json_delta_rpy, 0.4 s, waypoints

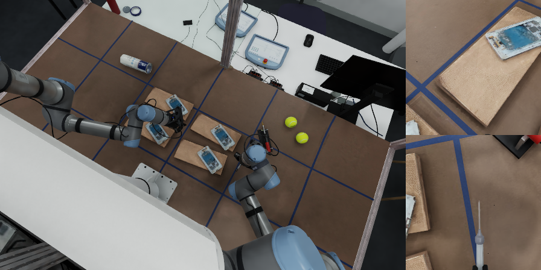R 404 -408 91, 0 0 -100, -17 -98 0, 7. L 445 -1 89, 33 -41 -85, -78 -63 0, 0. Camera 143 -292 1247, 25 13 -96, 48 -88 0

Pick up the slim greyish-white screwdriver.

{"right": {"position": {"x": 0.5, "y": 0.7, "z": 32.6}, "rotation": {"roll": 0.1, "pitch": -0.1, "yaw": 0.0}, "grip": 0.00}, "left": {"position": {"x": -0.2, "y": -0.2, "z": 0.0}}}
